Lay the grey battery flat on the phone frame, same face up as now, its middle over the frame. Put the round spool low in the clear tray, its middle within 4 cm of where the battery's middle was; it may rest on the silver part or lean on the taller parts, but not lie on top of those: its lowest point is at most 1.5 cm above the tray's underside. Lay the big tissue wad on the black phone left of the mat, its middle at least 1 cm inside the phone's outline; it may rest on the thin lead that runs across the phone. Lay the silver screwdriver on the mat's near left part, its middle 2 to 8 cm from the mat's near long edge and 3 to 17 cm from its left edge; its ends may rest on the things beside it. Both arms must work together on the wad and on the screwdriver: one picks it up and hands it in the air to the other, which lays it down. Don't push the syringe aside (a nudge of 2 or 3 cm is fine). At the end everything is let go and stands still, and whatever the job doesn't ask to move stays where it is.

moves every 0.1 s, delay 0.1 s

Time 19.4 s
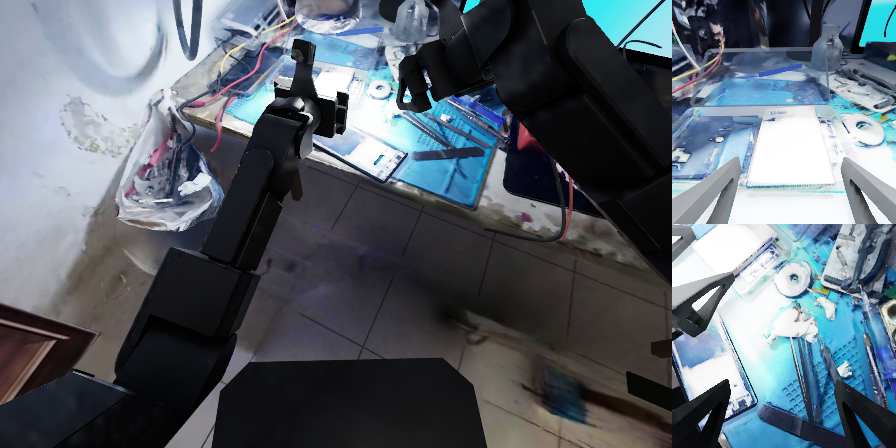C560 R534577347474585547588500548079e606568286 L497589369532521592594500467077e446603260

L499510499
L499509499
L500507499
L500508499
L500506500499500500474
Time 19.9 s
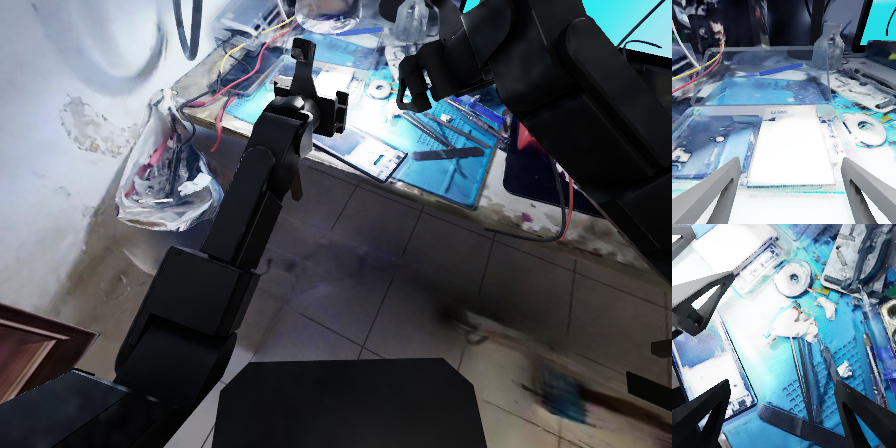C560 R534577347474585547588500548079e606568286 L497589369532522592594500467077e446603260

L500506500499500500474
L499506500499500500487
L499506500499500500489
L499506500499500500489
L499506500498500500489
L499503499499499500490
L499500499
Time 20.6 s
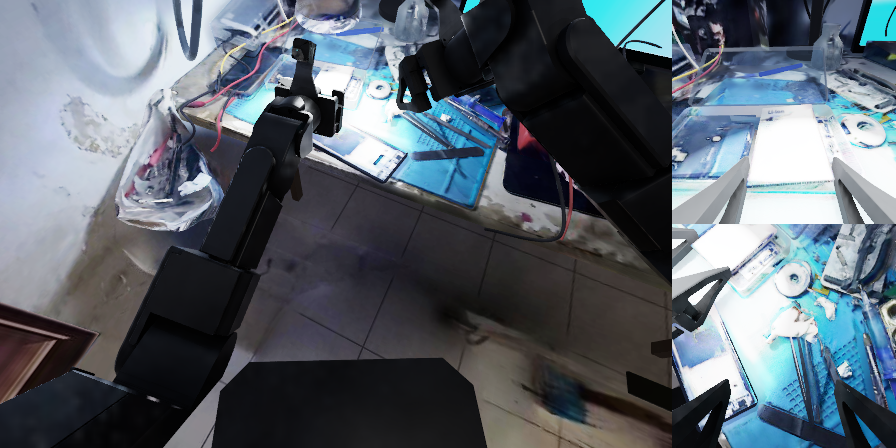C560 R534577347474585547588500548079e606568286 L497589370532521592594500467062e446603260

L499496498500500499490e496499500
L499491497502500499490e495499500
L497488491
L495485486
L495483475503502499490
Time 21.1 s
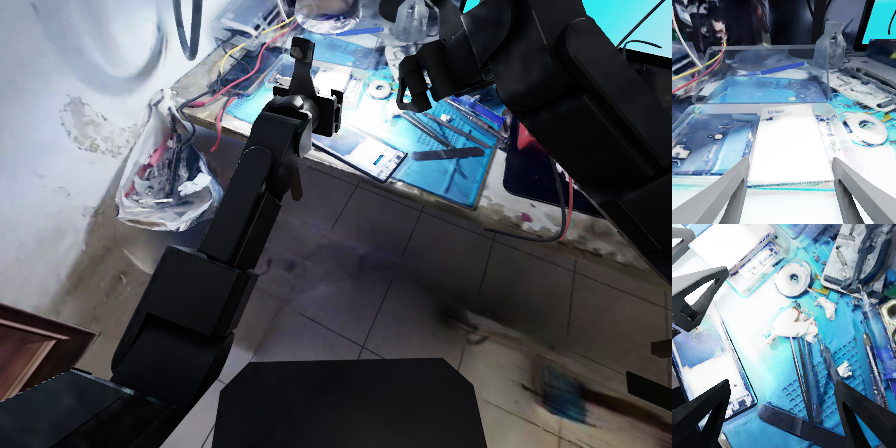C560 R534577347474585547588500548079e606568286 L496589368531523592595500468062e444603259

L496479467503502498490
L503481462504505498490
L512482461505509498490
L516486461504510498490
L516487462504509498490
